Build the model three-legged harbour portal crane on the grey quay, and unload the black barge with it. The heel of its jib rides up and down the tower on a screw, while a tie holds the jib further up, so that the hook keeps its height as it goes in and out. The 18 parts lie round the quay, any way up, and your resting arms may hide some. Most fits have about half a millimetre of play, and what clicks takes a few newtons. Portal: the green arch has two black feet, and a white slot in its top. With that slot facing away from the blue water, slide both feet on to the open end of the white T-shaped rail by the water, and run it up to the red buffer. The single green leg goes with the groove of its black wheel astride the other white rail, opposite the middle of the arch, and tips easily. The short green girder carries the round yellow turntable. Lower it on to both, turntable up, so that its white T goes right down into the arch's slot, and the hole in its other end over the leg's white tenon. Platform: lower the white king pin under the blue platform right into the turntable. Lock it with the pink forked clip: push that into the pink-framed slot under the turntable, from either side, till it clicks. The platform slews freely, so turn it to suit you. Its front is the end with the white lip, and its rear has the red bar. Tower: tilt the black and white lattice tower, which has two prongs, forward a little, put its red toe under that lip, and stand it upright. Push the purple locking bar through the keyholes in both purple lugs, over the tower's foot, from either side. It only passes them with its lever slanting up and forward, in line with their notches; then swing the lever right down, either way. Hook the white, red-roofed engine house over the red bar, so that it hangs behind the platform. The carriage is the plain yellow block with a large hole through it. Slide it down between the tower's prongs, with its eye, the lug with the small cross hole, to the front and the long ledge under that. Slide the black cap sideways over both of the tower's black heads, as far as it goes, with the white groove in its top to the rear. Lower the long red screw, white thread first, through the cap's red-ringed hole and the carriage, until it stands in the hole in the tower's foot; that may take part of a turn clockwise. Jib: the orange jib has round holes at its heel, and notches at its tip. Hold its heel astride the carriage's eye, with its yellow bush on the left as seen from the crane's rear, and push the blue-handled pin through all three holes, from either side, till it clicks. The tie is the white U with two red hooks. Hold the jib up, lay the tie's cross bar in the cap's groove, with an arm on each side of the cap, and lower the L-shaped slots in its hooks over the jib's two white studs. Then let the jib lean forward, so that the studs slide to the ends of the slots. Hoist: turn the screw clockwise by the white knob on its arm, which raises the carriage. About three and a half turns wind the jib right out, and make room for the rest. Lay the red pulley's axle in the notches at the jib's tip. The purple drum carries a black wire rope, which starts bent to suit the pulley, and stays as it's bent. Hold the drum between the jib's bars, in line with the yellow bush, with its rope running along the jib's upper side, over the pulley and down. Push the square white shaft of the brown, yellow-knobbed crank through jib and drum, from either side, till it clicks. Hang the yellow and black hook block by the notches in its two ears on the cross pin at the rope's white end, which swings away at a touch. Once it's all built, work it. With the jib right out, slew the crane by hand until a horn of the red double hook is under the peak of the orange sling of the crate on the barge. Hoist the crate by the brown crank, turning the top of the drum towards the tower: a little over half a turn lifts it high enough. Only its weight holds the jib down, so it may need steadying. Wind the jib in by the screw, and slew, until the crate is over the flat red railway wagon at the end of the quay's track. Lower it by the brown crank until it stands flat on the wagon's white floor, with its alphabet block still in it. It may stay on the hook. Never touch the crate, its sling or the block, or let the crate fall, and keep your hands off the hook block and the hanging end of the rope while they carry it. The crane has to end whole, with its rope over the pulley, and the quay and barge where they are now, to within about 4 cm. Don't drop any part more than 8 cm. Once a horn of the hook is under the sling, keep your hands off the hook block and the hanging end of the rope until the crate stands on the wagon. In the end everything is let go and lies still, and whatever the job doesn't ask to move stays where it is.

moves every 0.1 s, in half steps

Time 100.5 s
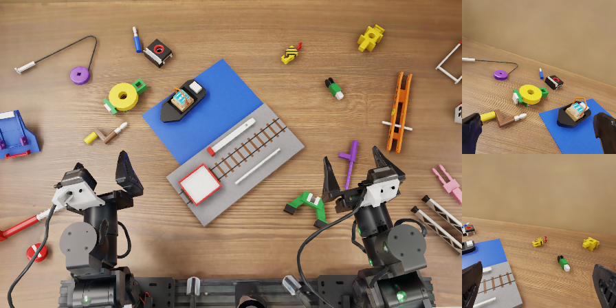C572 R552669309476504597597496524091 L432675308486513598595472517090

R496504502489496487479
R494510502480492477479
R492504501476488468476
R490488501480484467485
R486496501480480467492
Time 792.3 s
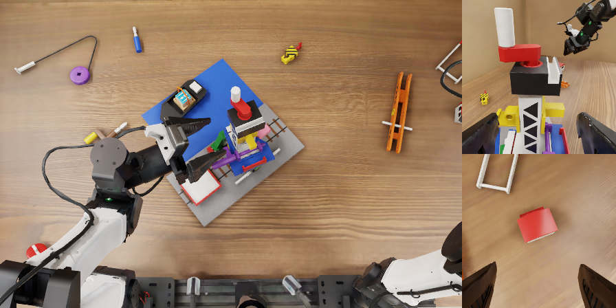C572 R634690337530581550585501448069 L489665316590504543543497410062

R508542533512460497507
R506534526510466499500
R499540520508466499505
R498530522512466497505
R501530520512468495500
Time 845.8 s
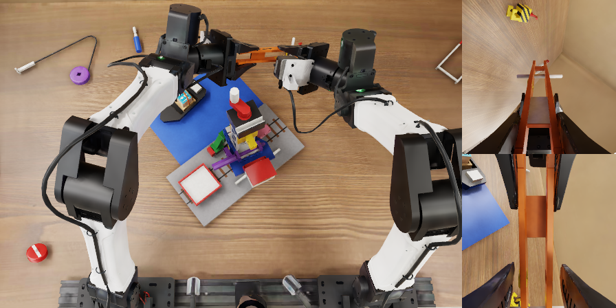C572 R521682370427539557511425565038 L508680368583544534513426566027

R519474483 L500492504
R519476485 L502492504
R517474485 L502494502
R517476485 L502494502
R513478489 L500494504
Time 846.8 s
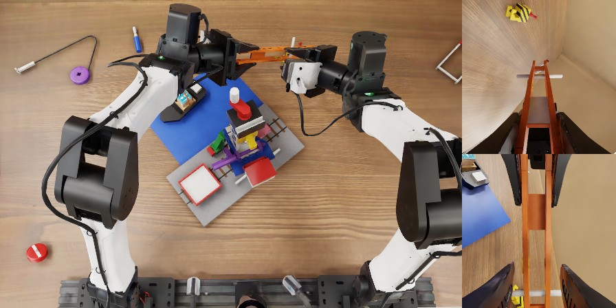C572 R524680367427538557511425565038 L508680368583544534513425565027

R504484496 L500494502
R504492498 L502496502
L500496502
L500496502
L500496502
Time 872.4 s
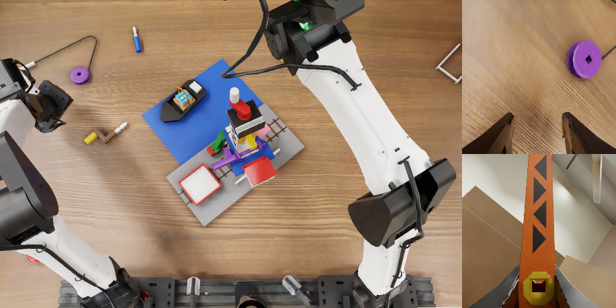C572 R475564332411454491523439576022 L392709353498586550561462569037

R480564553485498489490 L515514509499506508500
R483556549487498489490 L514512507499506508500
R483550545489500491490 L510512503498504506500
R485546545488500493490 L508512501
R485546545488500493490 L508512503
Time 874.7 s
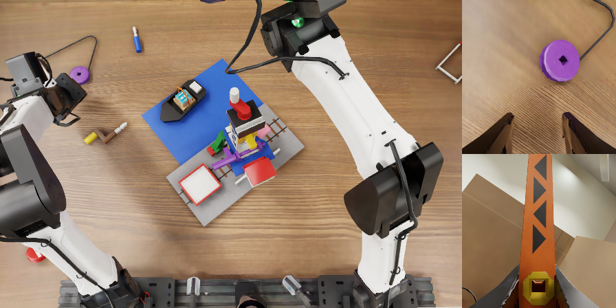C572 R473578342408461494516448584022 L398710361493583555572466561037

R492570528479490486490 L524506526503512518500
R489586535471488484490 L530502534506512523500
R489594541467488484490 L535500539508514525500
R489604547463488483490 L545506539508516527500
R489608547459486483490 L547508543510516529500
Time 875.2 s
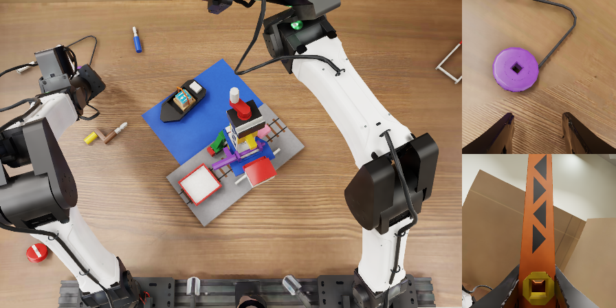C572 R473589347406467493507460591022 L407710370488577563583473549037

R489594539463488485490 L538510533506512525500
R491590535461488485490 L542510533506512526495
R494588534461490487490 L543508537510514529495
R494580530465490489490 L540508533510512527500
R494584534463490489490 L548514529508512527500
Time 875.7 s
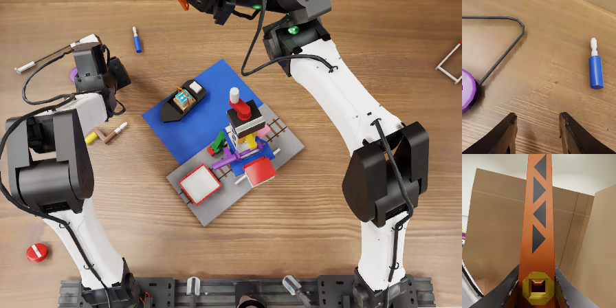C572 R473602352404472494500480598022 L419711379484567572592483536032

R494586534459490489490 L552514530510512527500
R494582530461492489490 L550512528510510525500
R496580528461492489490 L559512520510510525500
R496578526461492491490 L561510516512510525500
R498578524463492491490 L563510514514510525500
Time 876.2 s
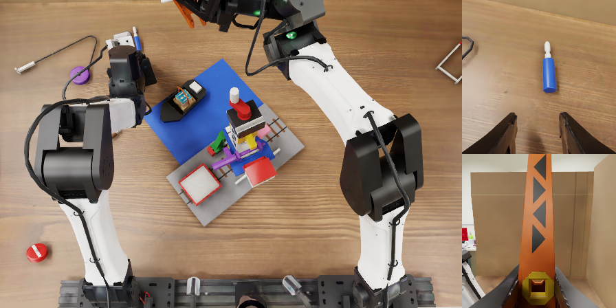C572 R473612356403475496495502600022 L433712386482555582597494525032

R500590526455492491490 L538510507507504519500
R502596524449492490490 L508510499499500512500
R504602524445490490490 L488502499500496506500
R504602522442490492490 L486496501500496504500
R507602519442490492490 L486498501
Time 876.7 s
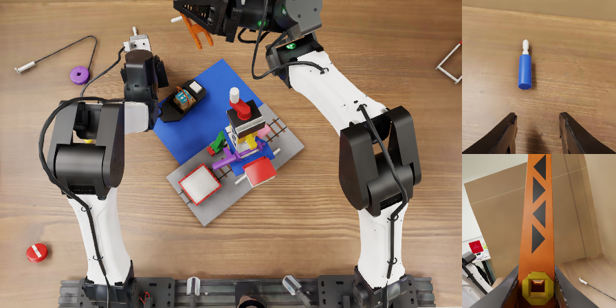C572 R475626360402478499492531595022 L439714386482552583598499522032

R507604515440492492490 L486498501
R509602513440492492490 L490498501
R509598511442492492490 L490498501
R511598509442492494490 L492498501
R512598505442492494490 L494498502
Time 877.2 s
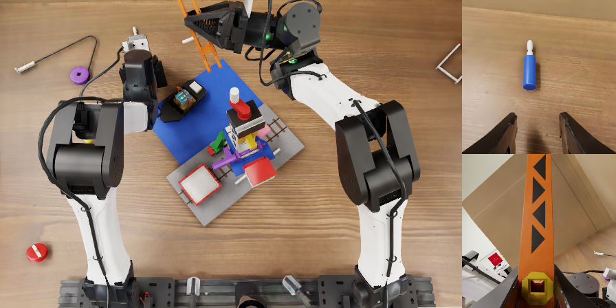C572 R477641361402481502490561578022 L437714386480552583597500523032

R514600501440492494490
R514598499440492494490
R514596497440492494490
R516594495442494494490 L500496502
R510572495458494495490 L500496502
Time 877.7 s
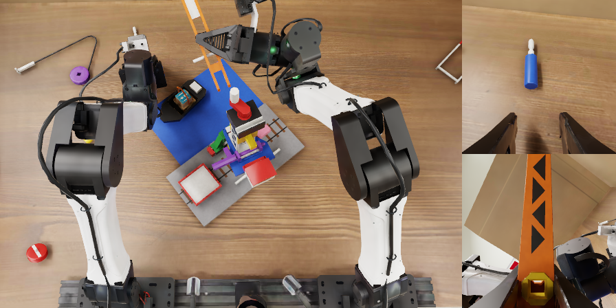C572 R480655361401485506490585552022 L437714386480553583597500523032

R511566493462494497490 L502496502
R511562491464496497490 L500496502
R511568489462496495490 L500496502
R507558492472496496490 L502496502
R507550492478496498490 L502496502
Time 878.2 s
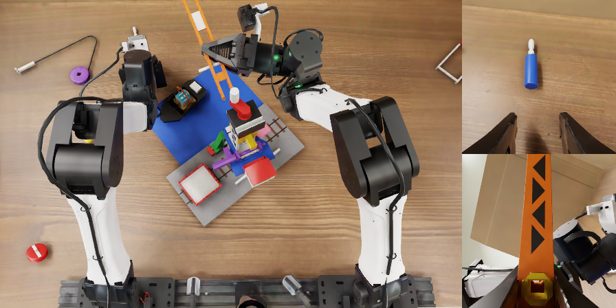C572 R482661360401487507490593535022 L437714386480553583597500523032

R507546492480496499490 L500496502
R507550492478496496490 L500496502
R507550492478496496490 L502496502
R507548490480496497490 L502496502
R507548490480496497490 L502496502
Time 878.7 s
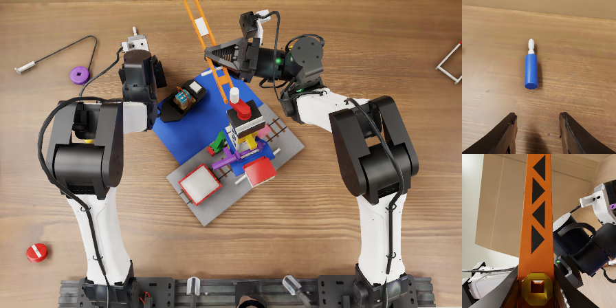C572 R483665359401487508490596525022 L437714386480553583597500523032

R505546490482496497490 L500496502
R503540490488496497490 L502496502
R503534492492498497490
R503530492494498498490 L500496502
R503530492 L500496502
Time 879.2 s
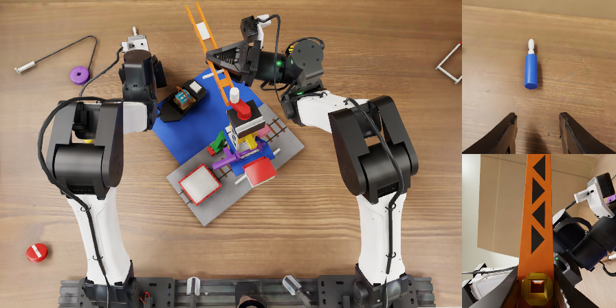C572 R484667359401488509490598520022 L437714386480553583597500523032

R500528494
R500528494
R500524496
R500516496
R500506496
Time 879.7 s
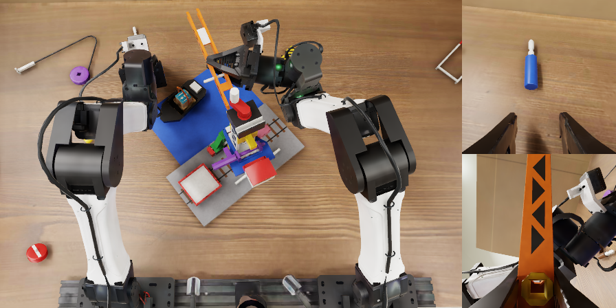C572 R484670358401489508490598517022 L437714386480553583597500523032

hold
hold
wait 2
L489502515502496500500
L476506526502494500500
L476512524
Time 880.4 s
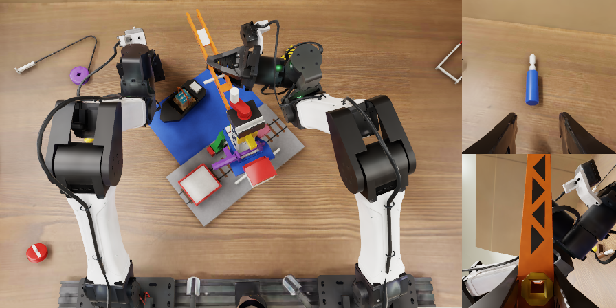C572 R484671358401489508491598518022 L435710390479549584597499524032

L477534516496494500500
L485544513494496502500
L489540513494496502500
L491536511494498500500
L491532509
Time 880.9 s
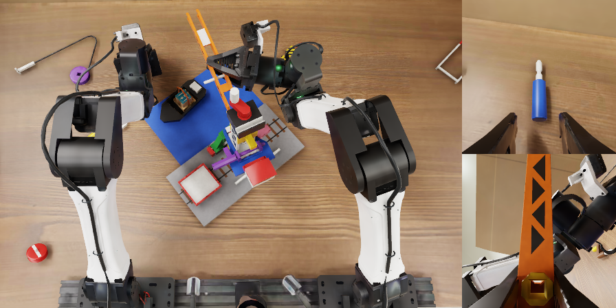C572 R484671358401489508491598518022 L433713394478549584597499526032

L493532510
L495536508
L497538508
L495538508
L498536504
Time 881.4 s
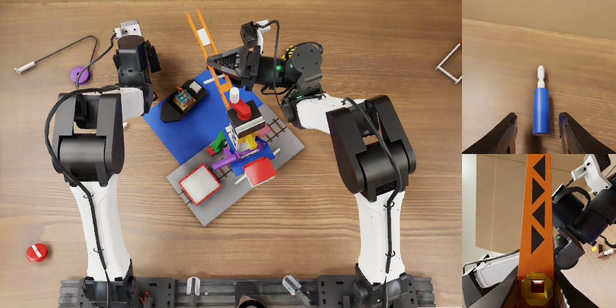C572 R484671358401489508491598518022 L431714397477549584596499527032

L498532500
L500530496
L500528496
L500528494
L500530494
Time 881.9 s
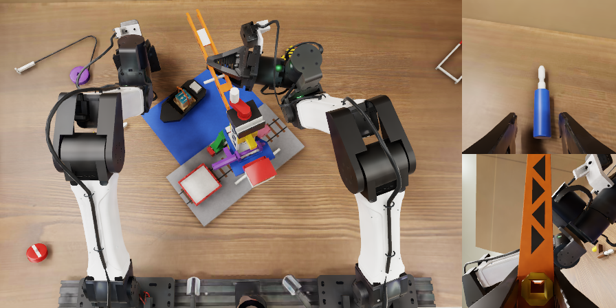C572 R484671358401489508491598518022 L431715398477550584596499527032

L500526494
L500516496
L500506498
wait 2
L506500500
L512500501
L512500501
L512500501
L508500501
L508500501
L508500501
L508500501
L506500502
L506500502
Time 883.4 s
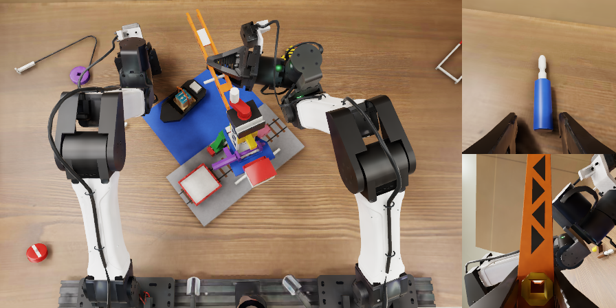C572 R484671358401489508491598518022 L431718397477552583596500527032

L506500500
L504500500
hold
hold
L498500500500500502468
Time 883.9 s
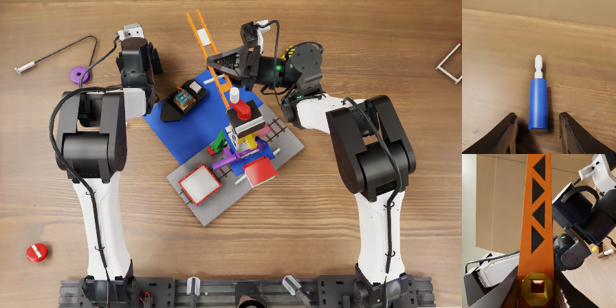C572 R484671358401489508491598518022 L432718397477551583596500527023

L498500500500500502468
L500500500500500500487
L500500500500500500487
L500500500500500500487
L500482500
L500464500
L500448500
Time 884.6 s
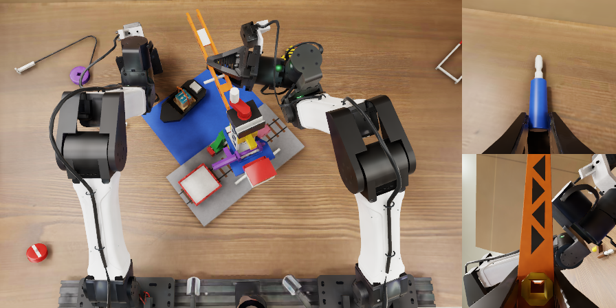C572 R484671358401489508491598518022 L432718397477553582596500527014

L500432498
L500434500
L500436504510502501490
L500438506510502501490
L500440506510502501490
L502440506510502501490
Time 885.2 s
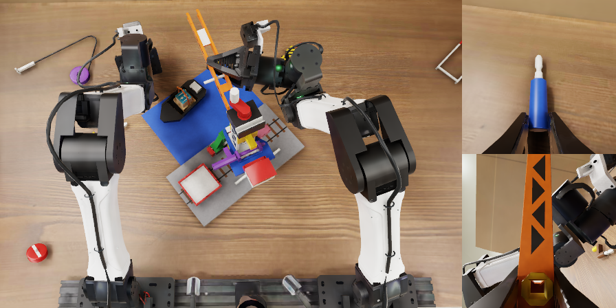C572 R484671358401489508491598518022 L432717396477555580596501527014

L500440506512502501490
L500448506510500501490
L500472500
L500498496
L500510494
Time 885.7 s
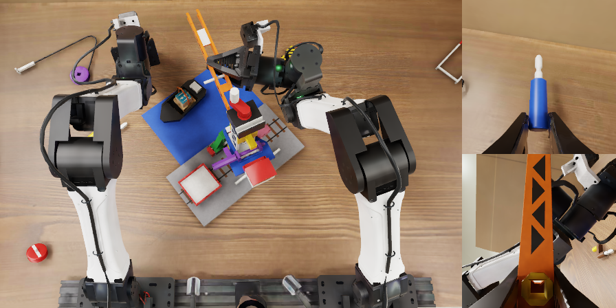C572 R484671358401489508491598518022 L432708398477551583596500527014

L500512494
L500510496
L500506498
L500504498
L500504500
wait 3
L509502493492514501490
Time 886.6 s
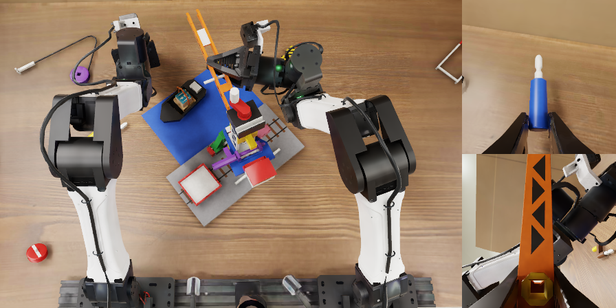C572 R484671358401489508491598518022 L432709397477551583596500527014

L515500487484528501490
L526496478478542500490
L534480478482548499490
L534468474486552497490
L538470469486554497490
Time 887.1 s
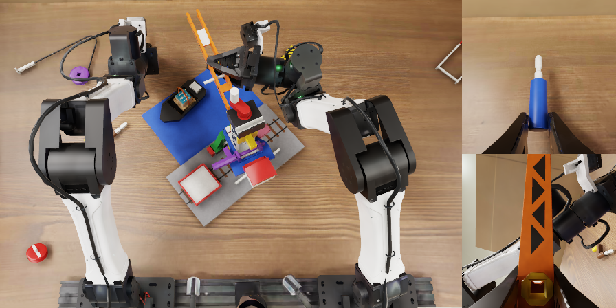C572 R484671358401489508491598518022 L437710392495564577600504503014

L543472461486556495490
L545472457489556491490
L546466451491558489490
L546460447493558487490
L548452443495558484490
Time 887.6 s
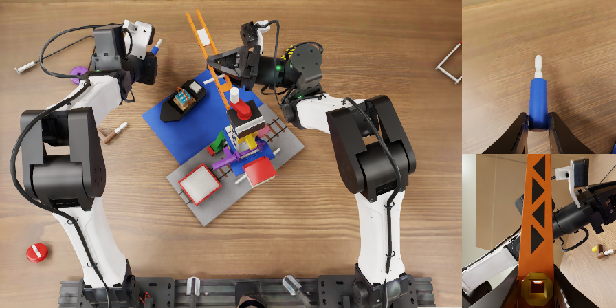C572 R484671358401489508491598518022 L445706383522572566596498471014

L550448439497558482490
L551442435502556478490
L551436431504556474490
L550428423506554470490
L550422419508554467490
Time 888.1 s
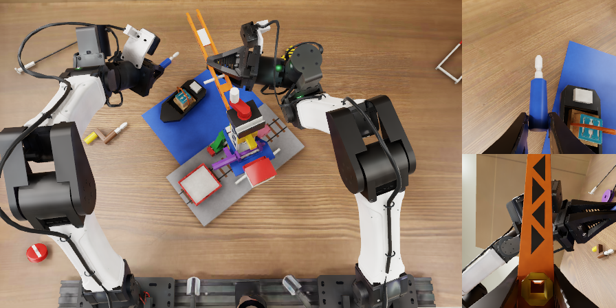C572 R484671358401489508491598518022 L453697369550570552581485443014

L550426417507548464490
L550432419505544464490
L543444429502536468490
L543454429498532468490
L544460423494528468490
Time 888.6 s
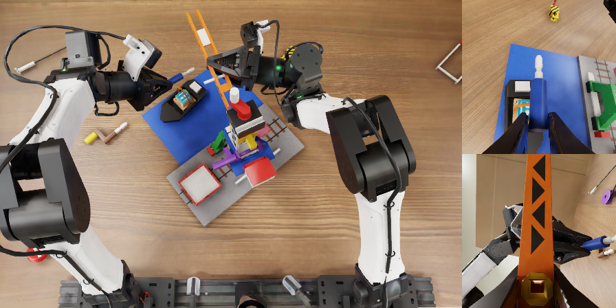C572 R484671358401489508491598518022 L461688354571561536562470427014

L544462423490526467490
L544466421486524469490
L544468421484522469490
L539474429486518471490
L537470430484514471490
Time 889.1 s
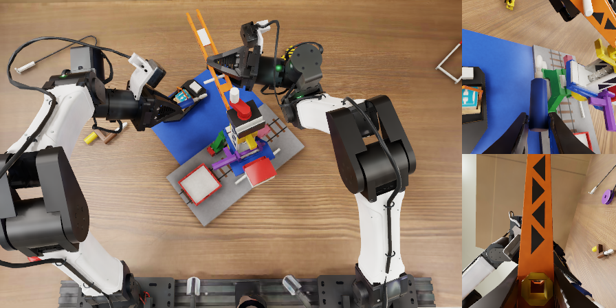C572 R484671358401489508491598518022 L467686339582554519548452427014

L539468431480512471490
L539466435482512471490
L529470458490508475490
L522472465492506477490
L520470465489504479490
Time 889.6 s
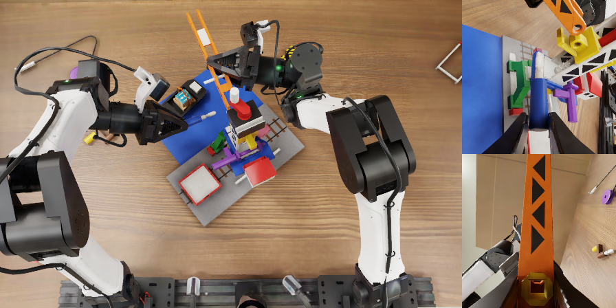C572 R484671358401489508491598518022 L471684329588547508539439431014

L520470465489504479490
L520470471491502481490
L518474477493502481490
L518474479491502483490
L516476479491502483490
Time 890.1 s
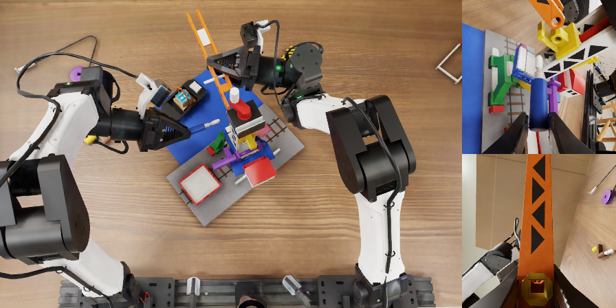C572 R484671358401489508491598518022 L474682324590543504535433435014

L516476479493500483490
L515478481493500483490
L513478487495500486490
L511478493497500486490
L508480495497500488490
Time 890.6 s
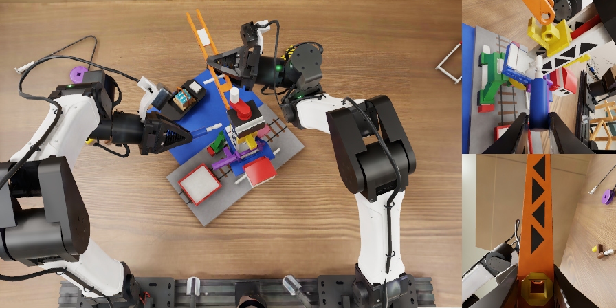C572 R484671358401489508491598518022 L475681322591541502533430436014

L508482495499498488490
L508482497499498488490
L508482497497498488490
L506484500499498492490
L504488500
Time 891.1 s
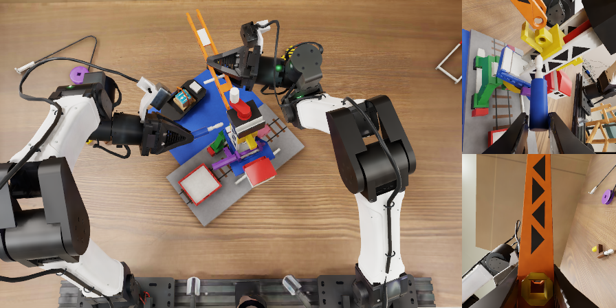C572 R484671358401489508491598518022 L475680321593537503530429436014

L502494500
hold
hold
hold
hold
